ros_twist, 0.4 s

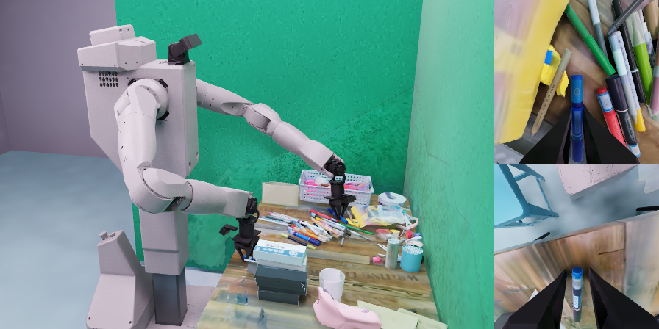R 389 -248 13, 0 -1 -100, 35 94 -1, 36. L 745 131 14, 13 -22 -97, -86 -52 0, 16. Base. Head 0 60. Camera 586 -1674 898, -13 93 -34, 99 14 0

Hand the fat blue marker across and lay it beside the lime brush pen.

right_twist: {linear: {x: -0.011, y: 0.005, z: 0.051}, angular: {x: -0.01, y: 0.04, z: 0.00}}
right_gripper: {position: 0.037}
left_twist: {linear: {x: -0.006, y: -0.023, z: 0.051}, angular: {x: -0.06, y: -0.02, z: -0.04}}
left_gripper: {position: 0.009}
cmd_vel: {linear: {x: 0.000, y: 0.000}, angular: {z: 0.000}}
head: {pan: 0.00, tilt: 0.00}
